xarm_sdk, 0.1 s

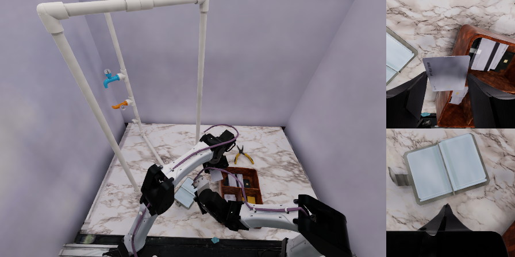R 219 41 63, 65 50 -57, 62 -78 3, 0. L 336 -36 134, 37 -7 -93, 23 -96 16, 53. Camera -85 68 834, 71 0 -71, 2 -100 1
right.set_servo_cartesian([218.7, 40.6, 63.0, 177.4, -55.3, 40.8])
right.set_gripper_position(0)
left.set_servo_cartesian([336.2, -36.3, 134.4, 170.3, -19.7, 16.7])
left.set_gripper_position(508)

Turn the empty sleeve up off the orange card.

right.set_servo_cartesian([209.8, 64.5, 84.0, 179.1, -60.5, 48.9])
left.set_servo_cartesian([340.0, -78.8, 132.6, 168.7, -26.7, 8.9])
left.set_gripper_position(460)
